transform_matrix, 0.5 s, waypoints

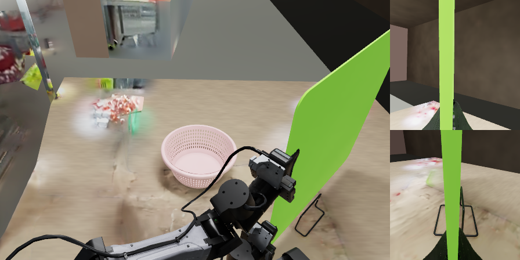R 292 -282 159, 66 -75 0, -75 -66 2, 4. L 278 -256 483, 60 -69 41, -75 -66 1, 4. Camera -156 -4 906, 77 -6 -64, -4 -100 4
right matrix: 0.018 -0.749 0.662 0.292 0.016 -0.662 -0.749 -0.282 1.000 0.024 0.000 0.159; gripper: 0.004
left matrix: -0.259 -0.754 0.604 0.278 0.313 -0.657 -0.686 -0.256 0.914 0.011 0.406 0.483; gripper: 0.004

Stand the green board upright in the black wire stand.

right matrix: 0.042 -0.757 0.652 0.296 -0.014 -0.653 -0.757 -0.285 0.999 0.023 -0.038 0.136; gripper: 0.000
left matrix: -0.247 -0.759 0.602 0.291 0.304 -0.650 -0.696 -0.267 0.920 0.011 0.391 0.458; gripper: 0.000
